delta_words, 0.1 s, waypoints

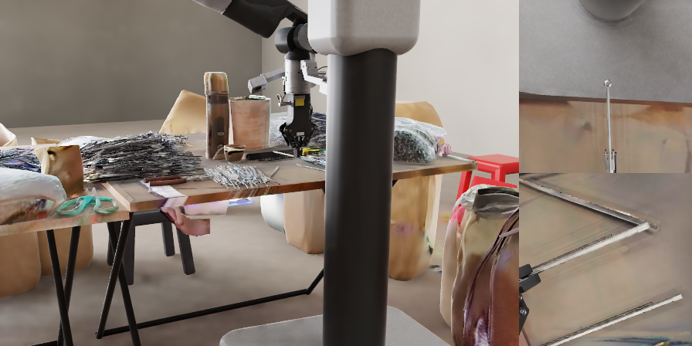R 114 210 1473, 2 90 -43, -4 43 90, 0. L 88 234 1376, 0 100 0, -86 0 -51, 1. Camera 284, 0 20 98, 100 1 0

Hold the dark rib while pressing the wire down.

R right 4 down 2 away 6 tipaway 1 L left 30 near 10 tipaway 0 close 1
